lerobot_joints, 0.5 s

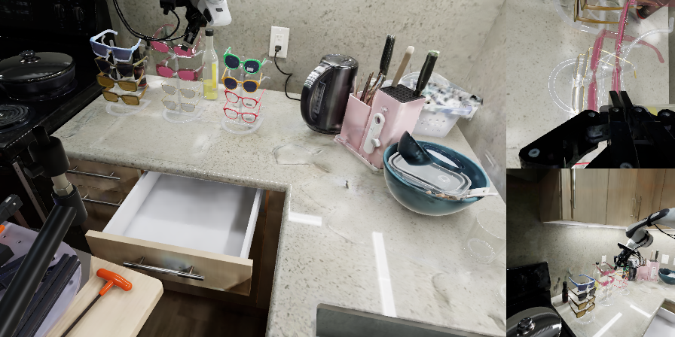R joints -24 41 11 -79 31 120 43, 749 -95 267, 21 52 -83, 92 19 35, 5. Camera -165 -603 613, 75 22 -63, 32 -95 5
{"j1.pos": -24.5, "j2.pos": 41.3, "j3.pos": 11.0, "j4.pos": -78.5, "j5.pos": 30.6, "j6.pos": 119.6, "j7.pos": 42.6, "grip.pos": 5}

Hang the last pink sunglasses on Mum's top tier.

{"j1.pos": -23.8, "j2.pos": 44.5, "j3.pos": 10.9, "j4.pos": -76.0, "j5.pos": 30.2, "j6.pos": 120.9, "j7.pos": 42.1, "grip.pos": 0}
